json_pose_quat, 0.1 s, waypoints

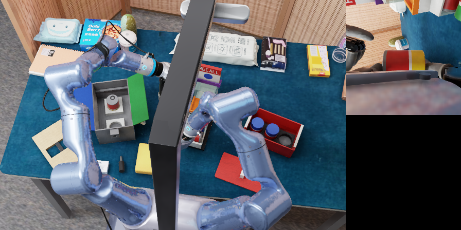R 344 51 169, 89 32 -32, -36 7 -93, 59, tips -23 67 137, -29 144 136, -29 83 76, -47 87 73, -63 88 64. L 400 58 218, -67 -10 -74, 37 -91 -21, 62, tips 33 69 137, 38 149 134, 36 85 76, 53 87 71, 71 91 66. Camera -339 -48 1463, 48 7 -87, 15 -99 0
{"right": {"position": [0.344, 0.051, 0.169], "rotation": [0.508, -0.618, 0.526, -0.289], "gripper": 0.059, "thumb": [-0.023, 0.067, 0.137], "index": [-0.029, 0.144, 0.136], "middle": [-0.029, 0.083, 0.076], "ring": [-0.047, 0.087, 0.073], "little": [-0.063, 0.088, 0.064]}, "left": {"position": [0.400, 0.058, 0.218], "rotation": [0.029, -0.907, -0.215, 0.361], "gripper": 0.062, "thumb": [0.033, 0.069, 0.137], "index": [0.038, 0.149, 0.134], "middle": [0.036, 0.085, 0.076], "ring": [0.053, 0.087, 0.071], "little": [0.071, 0.091, 0.066]}}

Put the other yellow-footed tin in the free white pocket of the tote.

{"right": {"position": [0.346, 0.049, 0.168], "rotation": [0.507, -0.616, 0.527, -0.294], "gripper": 0.030}, "left": {"position": [0.387, 0.057, 0.205], "rotation": [0.030, -0.906, -0.216, 0.362], "gripper": 0.069, "thumb": [0.033, 0.070, 0.137], "index": [0.038, 0.148, 0.134]}}
